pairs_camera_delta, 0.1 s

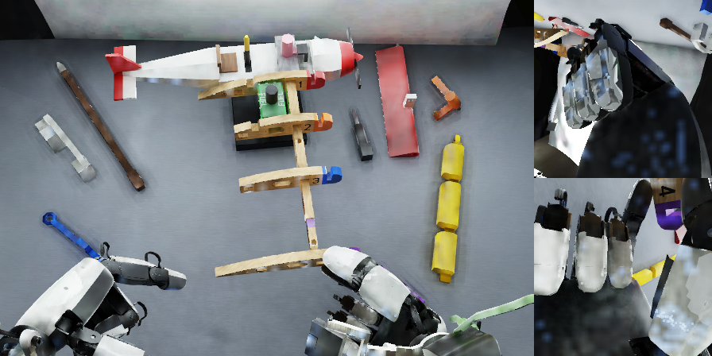R 75 98 664, -34 -85 40, -1 -42 -91, 29, tips 38 99 69, 40 46 76, 25 72 4, 40 72 -9, 54 69 -26. L -95 155 608, 98 -12 13, -18 -69 71, 88, tips 22 -127 72, 28 -15 77, 17 -69 6, 31 -69 -8, 46 -70 -20. Camera 745, 0 -44 -90

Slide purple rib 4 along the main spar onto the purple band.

R: position x=-5 y=+1 z=-3 rotation rx=+0.0 ry=-0.8 rz=-0.8 grip=-14 thumb thumb_x=+0 thumb_y=+1 thumb_z=+0 index index_x=+0 index_y=+0 index_z=+0 | L: position x=+0 y=+0 z=+0 rotation rx=-0.1 ry=-0.1 rz=+0.0 grip=+6 thumb thumb_x=+0 thumb_y=+0 thumb_z=+0 index index_x=+0 index_y=+0 index_z=+0
